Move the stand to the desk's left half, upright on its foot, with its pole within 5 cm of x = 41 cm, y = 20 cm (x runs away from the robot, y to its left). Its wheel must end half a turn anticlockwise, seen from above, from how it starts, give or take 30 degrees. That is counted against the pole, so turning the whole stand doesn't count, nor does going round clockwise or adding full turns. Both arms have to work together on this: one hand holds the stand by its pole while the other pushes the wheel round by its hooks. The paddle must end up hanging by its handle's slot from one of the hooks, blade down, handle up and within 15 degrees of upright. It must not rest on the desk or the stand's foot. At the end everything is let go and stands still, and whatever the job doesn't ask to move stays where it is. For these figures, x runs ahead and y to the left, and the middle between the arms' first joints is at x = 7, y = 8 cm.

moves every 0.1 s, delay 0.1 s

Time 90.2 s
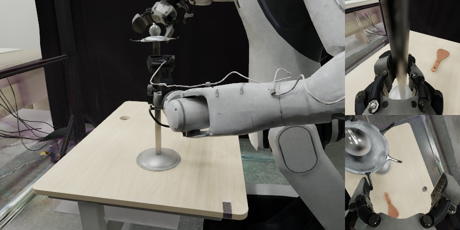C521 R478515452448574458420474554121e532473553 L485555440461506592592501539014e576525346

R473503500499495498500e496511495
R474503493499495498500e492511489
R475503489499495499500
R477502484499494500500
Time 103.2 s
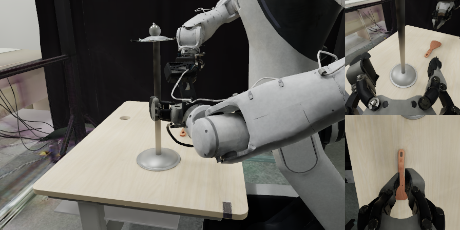C521 R510574493488586450403500524019e569490576 L497556412461506592592501539101e583507330

R505531500516500496525
R506532500516500496515
R506532499516499496508
R506532501516500496506
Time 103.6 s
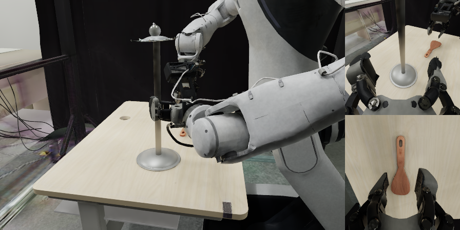C521 R511586494492596472403499525054e559495570 L497556412461506592592501539101e583507330

R505531500516500496500e479524477
R506532500516500496505e481526474
R506529498513500496500
R504520499509500497500
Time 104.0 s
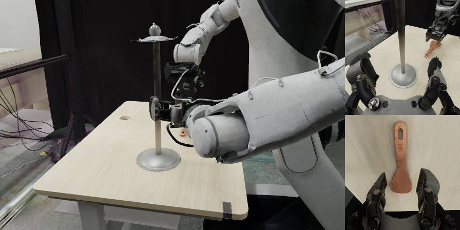C521 R513598495497600495403498526060e550503561 L497556412461506592592501539101e583507330

R502516500504500499494
R501516499501500500493
R503516499500500500495
R502513499
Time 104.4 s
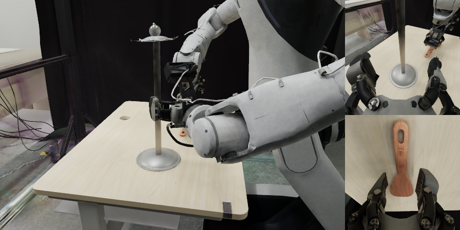C521 R513605495498600501403498526056e547507557 L497556412461506592592501539101e583507330

R502510500
R502509500
R502508499
R502507499
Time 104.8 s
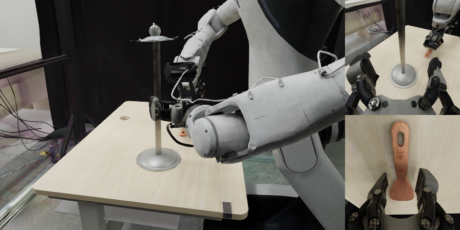C521 R513608495498600501404498526055e547508556 L497556412461506592592501539101e583507330

R502507499
R502508499
R502506499
R502503499500499499460
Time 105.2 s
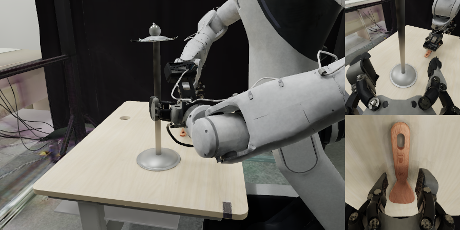C521 R513610495498600501404498526055e547509555 L497556412461506592592501539101e583507330

R502502499500499499460
R501501499500500500460
R501501499500500500476
R502501499500500500478
